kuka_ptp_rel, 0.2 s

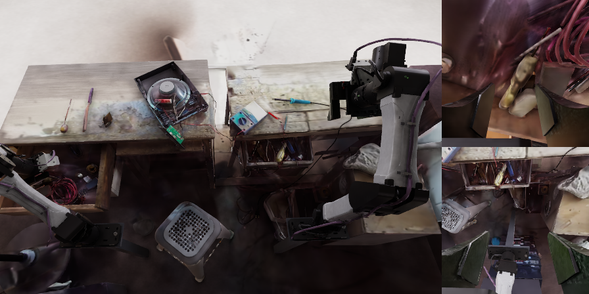R joints -10 86 110 -87 -5 -10, 279 -439 313, 47 1 -88, 3 -100 0, 87. L joints 51 132 80 -35 12 118, 269 728 -75, 20 -9 -98, -91 -40 -15, 60. Camera -152 -49 933, 47 -2 -88, -3 -100 0

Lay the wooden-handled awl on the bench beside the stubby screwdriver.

L: PTP_REL {A1 -0.11, A2 2.51, A3 0.29, A4 2.43, A5 -0.01, A6 -0.11}
L: GRIP(59.7)
